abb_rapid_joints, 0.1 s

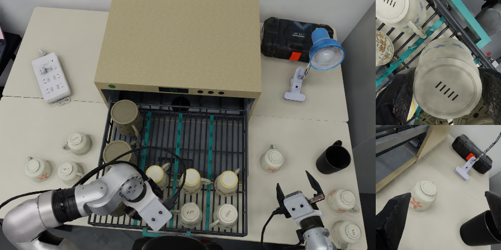R joints 32 -63 -30 -30 34 8 13, 282 -279 163, 93 21 -31, 35 -78 52, 76. L joints -116 76 -81 -32 -39 26 -81, 186 79 194, -16 -20 -97, -74 67 -2, 59. Camera 78 -20 958, 40 3 -92, 7 -100 0
T_ROB_R: MoveAbsJ [31.8,-62.9,-29.9,-30.1,33.5,8.3,12.6], vmax, fine, tool0;
T_ROB_R: g_MoveTo 76.3;
T_ROB_L: MoveAbsJ [-116.4,76.2,-81.2,-32.4,-39.5,26.0,-81.1], vmax, fine, tool0;
T_ROB_L: g_MoveTo 59.0;

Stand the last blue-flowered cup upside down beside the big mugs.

T_ROB_R: MoveAbsJ [20.2,-69.2,-20.6,-27.0,45.5,22.4,8.0], vmax, fine, tool0;
T_ROB_R: g_MoveTo 76.5;
T_ROB_L: MoveAbsJ [-119.3,76.6,-86.0,-32.1,-40.4,24.1,-79.6], vmax, fine, tool0;
T_ROB_L: g_MoveTo 39.7;
